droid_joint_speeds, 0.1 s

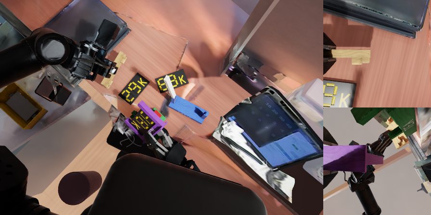R joints -2 -28 83 -82 133 56 -12, 211 74 133, 52 81 29, -80 34 49, 34. L joints -29 64 -48 -107 108 55 47, 386 290 76, 28 -5 -96, -18 -98 0, 13. Camera 154 28 853, 19 6 -98, 31 -95 0

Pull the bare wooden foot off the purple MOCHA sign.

[0.00, 0.00, 0.00, 0.00, 0.00, 0.00, 0.00, 1.00, -0.03, -0.14, -0.11, 0.23, -0.25, 0.04, -0.15, 1.00]
